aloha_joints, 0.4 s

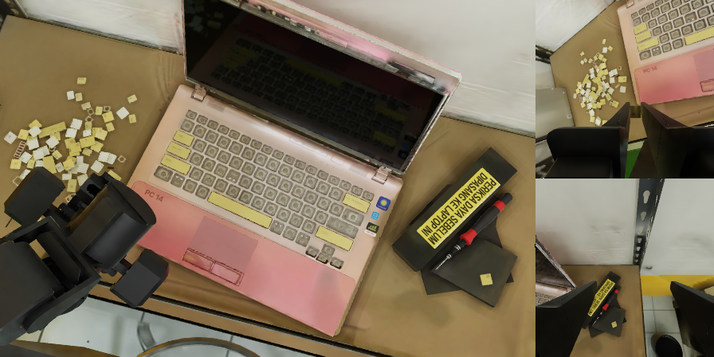R joints 0 71 73 -44 -1 0, 356 -311 264, 74 1 -67, 0 -100 -1, 85. L joints -33 66 47 -49 -24 -2, 245 235 115, 50 17 -85, -34 -86 -37, 11. Camera 127 -4 877, 27 7 -96, 25 -97 0
[-0.578, 1.161, 0.822, -0.863, -0.425, -0.039, 0.13, -0.007, 1.243, 1.275, -0.767, -0.015, 0.003, 0.99]

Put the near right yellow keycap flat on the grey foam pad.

[-0.599, 1.230, 0.894, -0.845, -0.399, -0.037, 0.10, -0.007, 1.243, 1.275, -0.767, -0.015, 0.003, 0.99]
